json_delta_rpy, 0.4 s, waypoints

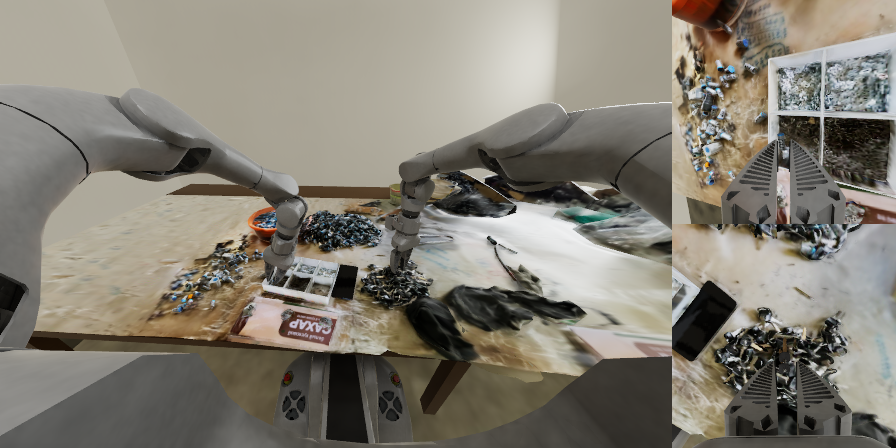R 328 -222 63, 0 0 -100, 47 -88 0, 36. L 285 270 41, 9 36 -93, -21 -90 -37, 20. Base. Camera -237 23 588, 87 1 -50, 1 -100 0

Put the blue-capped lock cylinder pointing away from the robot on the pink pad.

{"right": {"position": {"x": -0.1, "y": 3.0, "z": 0.9}, "rotation": {"roll": 0.4, "pitch": 0.0, "yaw": 0.0}}, "left": {"position": {"x": -0.4, "y": -0.9, "z": -0.5}, "rotation": {"roll": -0.2, "pitch": 0.1, "yaw": 0.1}, "grip": 0.17}, "base": {"forward": 0.0, "left": 0.1, "turn_left": 0.0}}
